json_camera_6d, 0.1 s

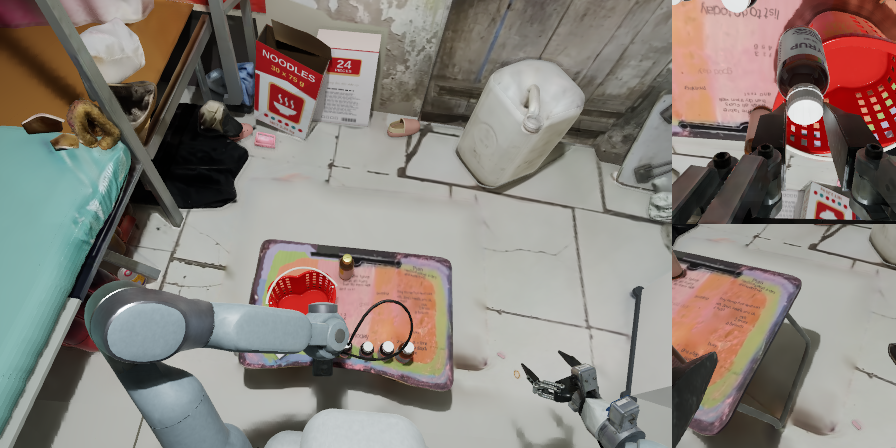R 496 324 995, -26 -40 88, 95 -25 17, 101. L -30 262 1080, -1 16 99, -100 0 -1, 22. Camera 1304, 2 -49 -87
{"right": {"position": [0.496, 0.324, 0.995], "rotation": [-0.150, -0.882, -0.447, 0.953, -0.249, 0.172], "gripper": 0.101}, "left": {"position": [-0.030, 0.262, 1.080], "rotation": [-0.002, 0.987, -0.161, -1.000, -0.004, -0.011], "gripper": 0.022}}

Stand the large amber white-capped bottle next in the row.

{"right": {"position": [0.496, 0.324, 0.995], "rotation": [-0.150, -0.882, -0.447, 0.953, -0.249, 0.172], "gripper": 0.101}, "left": {"position": [-0.027, 0.279, 1.086], "rotation": [-0.028, 0.987, -0.158, -1.000, -0.029, -0.006], "gripper": 0.007}}
